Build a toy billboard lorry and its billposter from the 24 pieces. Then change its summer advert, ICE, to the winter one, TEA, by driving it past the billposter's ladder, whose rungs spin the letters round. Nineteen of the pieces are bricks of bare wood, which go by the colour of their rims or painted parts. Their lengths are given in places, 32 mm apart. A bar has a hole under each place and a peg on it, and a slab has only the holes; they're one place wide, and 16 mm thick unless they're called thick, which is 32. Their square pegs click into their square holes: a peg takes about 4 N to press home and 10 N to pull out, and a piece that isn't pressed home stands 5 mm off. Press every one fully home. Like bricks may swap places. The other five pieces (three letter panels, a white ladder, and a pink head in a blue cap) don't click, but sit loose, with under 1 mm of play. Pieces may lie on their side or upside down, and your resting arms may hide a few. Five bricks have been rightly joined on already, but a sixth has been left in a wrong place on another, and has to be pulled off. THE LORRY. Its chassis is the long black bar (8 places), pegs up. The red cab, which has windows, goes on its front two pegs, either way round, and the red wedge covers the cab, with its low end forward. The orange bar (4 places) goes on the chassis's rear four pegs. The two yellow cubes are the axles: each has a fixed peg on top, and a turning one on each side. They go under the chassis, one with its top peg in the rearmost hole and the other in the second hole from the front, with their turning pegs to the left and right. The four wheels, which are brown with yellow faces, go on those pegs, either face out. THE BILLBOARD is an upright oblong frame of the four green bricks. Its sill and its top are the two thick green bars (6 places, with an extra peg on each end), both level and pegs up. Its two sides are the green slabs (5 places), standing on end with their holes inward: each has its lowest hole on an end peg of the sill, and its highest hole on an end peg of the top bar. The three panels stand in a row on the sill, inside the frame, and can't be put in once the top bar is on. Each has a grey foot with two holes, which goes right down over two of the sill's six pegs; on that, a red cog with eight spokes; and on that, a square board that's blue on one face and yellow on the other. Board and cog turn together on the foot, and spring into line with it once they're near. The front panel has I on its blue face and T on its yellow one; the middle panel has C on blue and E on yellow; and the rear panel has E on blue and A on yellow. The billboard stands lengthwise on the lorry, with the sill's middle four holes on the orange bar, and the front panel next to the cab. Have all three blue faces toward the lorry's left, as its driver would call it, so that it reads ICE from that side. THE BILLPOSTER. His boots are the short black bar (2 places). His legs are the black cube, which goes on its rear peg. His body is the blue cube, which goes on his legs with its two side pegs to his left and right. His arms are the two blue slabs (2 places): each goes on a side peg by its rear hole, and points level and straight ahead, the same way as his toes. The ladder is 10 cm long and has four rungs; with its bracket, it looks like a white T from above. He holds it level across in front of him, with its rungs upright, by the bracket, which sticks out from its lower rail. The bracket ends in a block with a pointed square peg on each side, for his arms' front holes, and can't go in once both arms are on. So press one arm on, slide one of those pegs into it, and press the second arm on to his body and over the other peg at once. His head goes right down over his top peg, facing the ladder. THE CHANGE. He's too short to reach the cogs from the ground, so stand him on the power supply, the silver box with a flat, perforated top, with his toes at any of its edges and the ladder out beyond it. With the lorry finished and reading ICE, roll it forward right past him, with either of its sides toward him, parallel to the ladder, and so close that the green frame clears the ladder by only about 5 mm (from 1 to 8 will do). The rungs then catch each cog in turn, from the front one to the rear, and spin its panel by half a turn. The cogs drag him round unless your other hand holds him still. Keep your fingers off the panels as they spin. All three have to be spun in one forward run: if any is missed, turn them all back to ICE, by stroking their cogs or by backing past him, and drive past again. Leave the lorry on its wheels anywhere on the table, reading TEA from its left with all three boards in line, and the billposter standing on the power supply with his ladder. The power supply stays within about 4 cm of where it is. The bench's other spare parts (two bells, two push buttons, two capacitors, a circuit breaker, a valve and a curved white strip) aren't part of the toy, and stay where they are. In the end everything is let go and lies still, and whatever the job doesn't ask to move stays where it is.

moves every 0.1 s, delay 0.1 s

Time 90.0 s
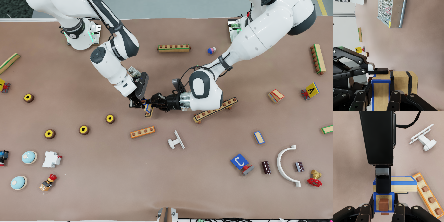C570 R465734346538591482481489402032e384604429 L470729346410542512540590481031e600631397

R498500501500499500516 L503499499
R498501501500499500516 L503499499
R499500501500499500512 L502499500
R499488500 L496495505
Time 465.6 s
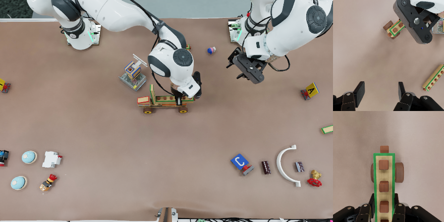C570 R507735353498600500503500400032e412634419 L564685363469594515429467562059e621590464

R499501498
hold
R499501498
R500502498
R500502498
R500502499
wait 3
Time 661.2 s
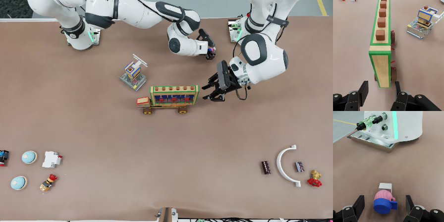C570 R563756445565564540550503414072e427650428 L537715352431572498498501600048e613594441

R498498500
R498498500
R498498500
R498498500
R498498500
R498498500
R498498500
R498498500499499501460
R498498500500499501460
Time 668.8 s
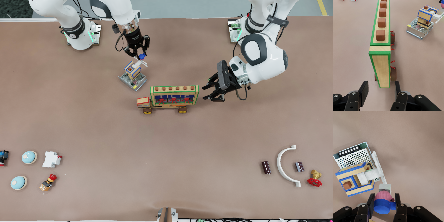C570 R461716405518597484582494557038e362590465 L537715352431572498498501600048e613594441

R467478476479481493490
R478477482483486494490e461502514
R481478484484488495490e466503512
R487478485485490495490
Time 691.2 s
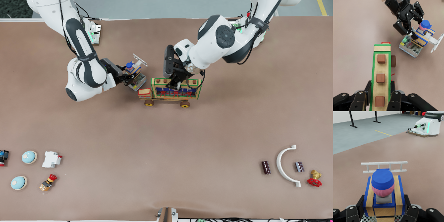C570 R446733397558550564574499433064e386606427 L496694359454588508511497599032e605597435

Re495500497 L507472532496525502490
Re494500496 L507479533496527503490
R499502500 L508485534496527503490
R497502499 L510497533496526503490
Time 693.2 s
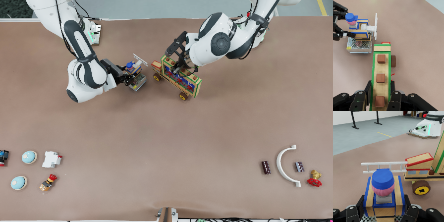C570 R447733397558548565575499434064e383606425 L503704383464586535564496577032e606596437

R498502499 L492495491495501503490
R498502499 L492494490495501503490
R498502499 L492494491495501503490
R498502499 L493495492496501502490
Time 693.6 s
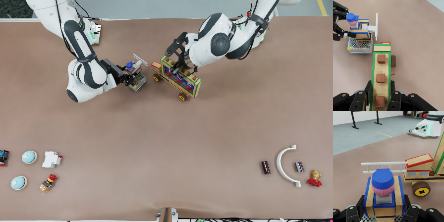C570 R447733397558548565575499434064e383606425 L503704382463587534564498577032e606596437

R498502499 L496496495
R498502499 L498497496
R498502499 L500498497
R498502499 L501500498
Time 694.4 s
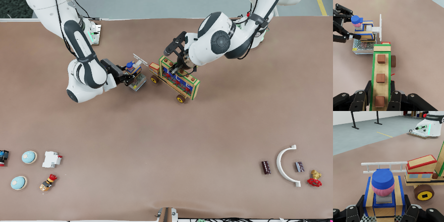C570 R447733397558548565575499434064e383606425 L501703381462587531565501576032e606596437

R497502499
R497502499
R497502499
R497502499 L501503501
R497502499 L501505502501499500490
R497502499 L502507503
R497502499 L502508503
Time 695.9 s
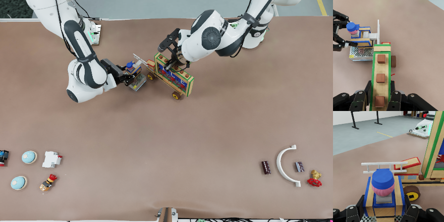C570 R447733397558548565575499434064e383606424 L494705387462587532565501576032e604597437

R497502499 L486503512500497499490
R497502499 L491503507
R497502499 L493503505
R497502499 L493503505
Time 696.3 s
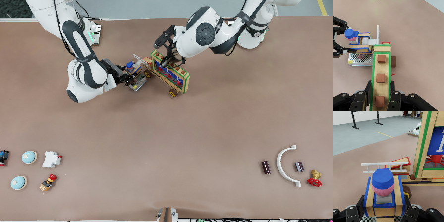C570 R447733397558548566575499434064e382606424 L491705391462587532565501576032e603597437

R497502499 L492502505
R497502499 L490502507
R497502499 L489502507
R497502499 L490502506
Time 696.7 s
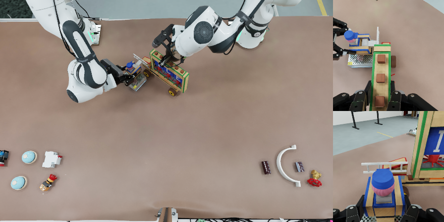C570 R447733397558548566575499434064e382606424 L489705392462587531565501576032e603597437

R497502499 L493502504
R497502499 L495502502
R497502499 L497502500
R497502499 L497502500
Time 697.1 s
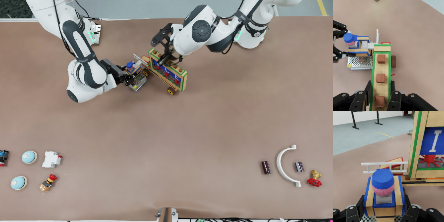C570 R447733397558548566575499434064e382606424 L488705394462587531565501576032e602597437

R497502499 L497502500
R497502499 L497502500
R497502499 L498502499
R497502499 L499502499
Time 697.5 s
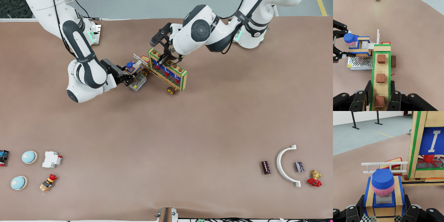C570 R447733397558548566575499434064e382606424 L487705394462587531564500577032e602597437

R497502499 L500502498
R497502499 L501502498
R497502499 L502502498
R497502499 L502502498
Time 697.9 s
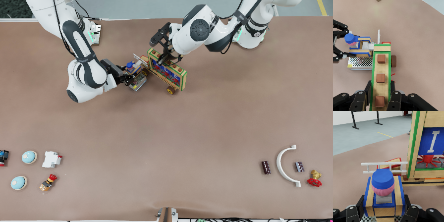C570 R447733397558548566575499434064e382606424 L487705394462587531563500577032e602597437

R497502499 L502502499
R497502499 L501502499
R497502499 L501502499
R497502499 L496502504
R497502499 L491502508
R497502499 L485502512
R497502499 L481502515
R497502499 L479502517
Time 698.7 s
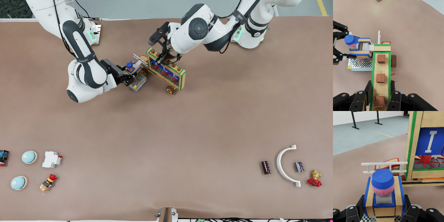C570 R447733397558548566575499434064e382606424 L485705395462587530563501578032e601597437

R497502499 L479502517
R497502499 L480502517
R497502499 L480502516
R497502499 L480502517
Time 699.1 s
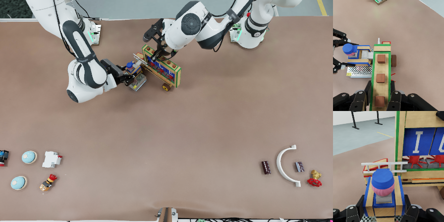C570 R447733397558548566575499434064e382606424 L479705400462587530563501578032e599598436

R497502499 L480502517
R497502499e492497501 L479502517
R497502499e492497501 L479502517
R497502499 L479502518
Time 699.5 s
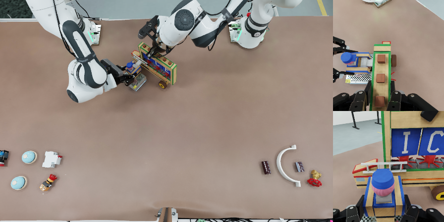C570 R447733397558548566575499434064e381606423 L474705404462588530563501578032e597599435

R497502499 L478502518
R497502499 L479502518
R497502499 L481502516
R497502499 L484502514
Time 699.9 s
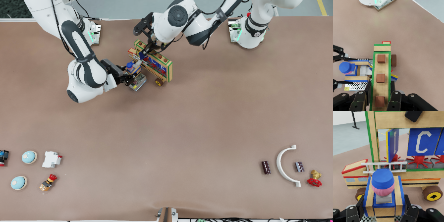C570 R447733397558548566576499434064e380606423 L469705408462588530563501578032e595600435

R497502499 L489502510
R497502499 L491502509
R497502499 L491502509
R497502499 L490502510
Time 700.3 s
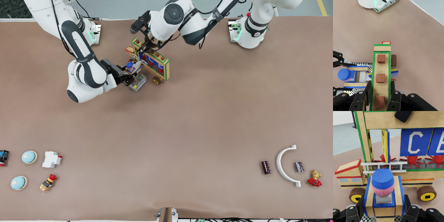C570 R447733397558548566576499434064e380606423 L466705410462587530563501578032e593601434

R497502499e492497501 L489503510
R497502499e492497501 L490503510
R497502499 L493503508
R497502499499502502490 L495503506
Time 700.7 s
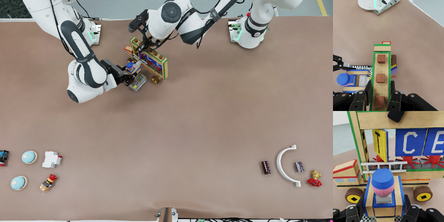C570 R447733397558548566576499435064e379606422 L464705412462587530563501578032e592602434

R497502499499502502490 L497503504
R497502499499502502490 L498503504
R497502499 L499503503
R497502499 L499503503
R497502499 L499503503
R497502499 L499503503
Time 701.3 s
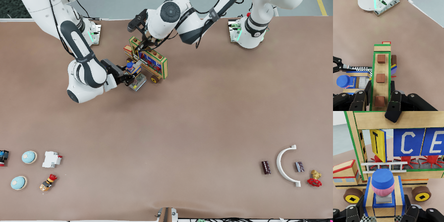C570 R447733397558548566576499435064e379606422 L463705412462587530563501578032e592602433

R497502499 L499503503
R497502499 L501503502
R497502499 L501503502
R497502499 L501503501
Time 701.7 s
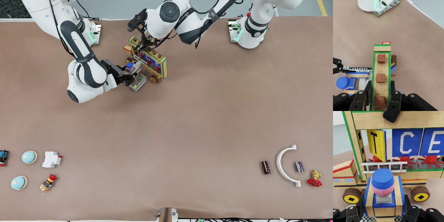C570 R447733397558548566576499435064e379606422 L463705413461587530563501578032e592602433

R497502499 L502503501
R497502499 L502502500
R497502499 L502502500
R497502499 L502502500
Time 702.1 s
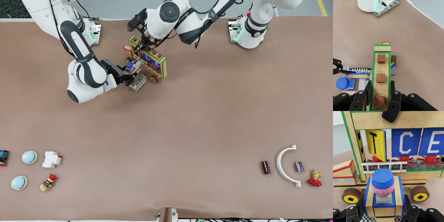C570 R447733397558548566576499435064e379606422 L462705413461587531563501578032e591602433

R497502499 L497502503
R497502499 L492503507
R497502499 L488503510
R497502499 L485503513
R497502499 L483503514
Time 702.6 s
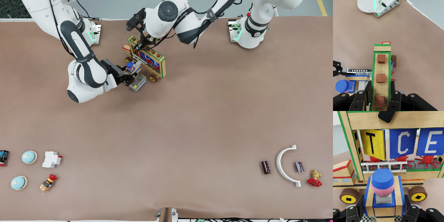C570 R447733397558548566576499435064e379606422 L461705415461587531563501577032e591603433

R497502499 L483502514
R497502499 L483502513
R497502499 L484502512
R497502499 L485502512
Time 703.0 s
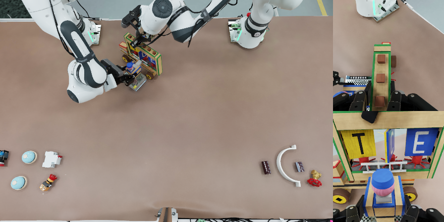C570 R447733397558548566576499435064e379606422 L455705419461587531563501577032e588605432

R497502499 L485502512
R497502499e492497502 L486502511
R497502499e492497501 L488503510
R497502499 L490503508
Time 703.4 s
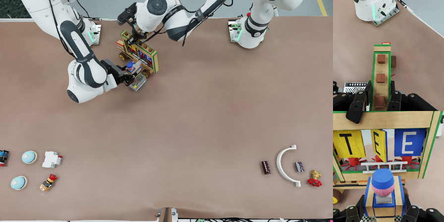C570 R447733397557548566576500435064e378606422 L450705423461586531563501577032e585606431

R497502499 L494503504
R497502499 L495503504
R497502499 L495503504
R497502499 L495503504
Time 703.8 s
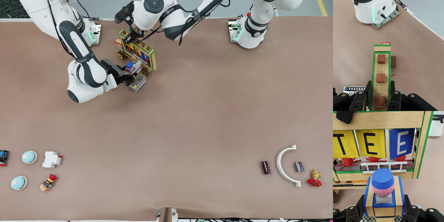C570 R447733397557549566576500435064e377606422 L448705425461586531563501577032e583607431

R497502499 L494503505
R497502499 L496503503
R497502499 L498503501
R497502499 L500503500
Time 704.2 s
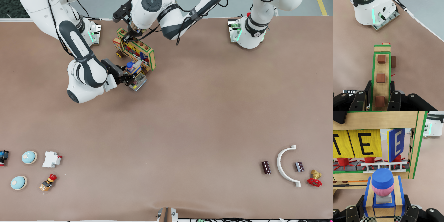C570 R447733397557549566576500435064e377606422 L446705426461586532563501577032e582608431

R497502499 L502503499
R497502499 L503503498
R497502499 L503502498
R497502499 L503502497
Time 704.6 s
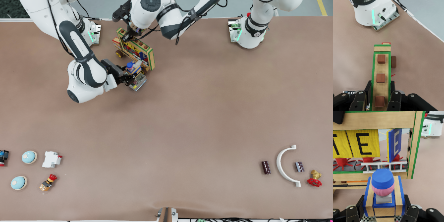C570 R447733397557549566576500435064e377606422 L446705427461586531563501577032e581608431

R497502499 L503503498
R497502499 L503503498
R497502499 L503503498
R497502499 L503503498
R497502499 L503503498
R497502499 L503503498
R497502499 L503503498
R497502499 L498502502
R497502499 L492502506
R497502499 L487502510
R497502499 L483502513
R497502499 L482502514
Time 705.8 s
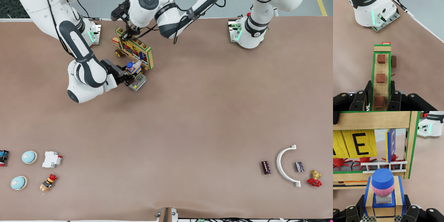C570 R447733397557549566576500435064e377606422 L443705429461587531563501577032e580609432

R497502499 L482502514
R497502499 L482503514
R497502499 L482503513
R497502499 L483503513
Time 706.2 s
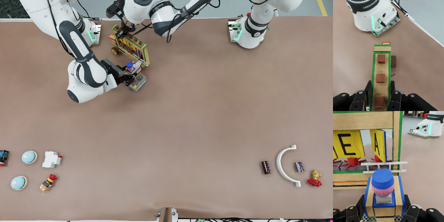C570 R447733397557549566576500435064e377606422 L437705434461587531563501578032e576612432

R497502499 L483503513
R497502499e492497502 L483503513
R497502499e492497501 L484503513
R497502500 L484503512
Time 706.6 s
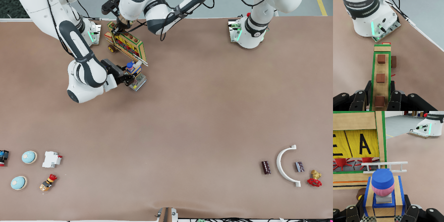C570 R447733397557549566576500434064e377606421 L431705438460586531563501578032e572615433

R497502500 L484503512
R497502500 L485503512
R497502500 L487503510
R497502500 L490503508
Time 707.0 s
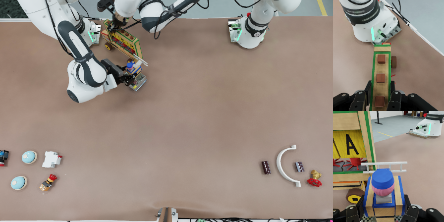C570 R447733397558549566575500434064e376606421 L427705442460586531563502578032e569617434

R497502500 L495503504
R497502500 L497503503
R497502500 L498503502500501497490
R497502500 L498503503499501497490
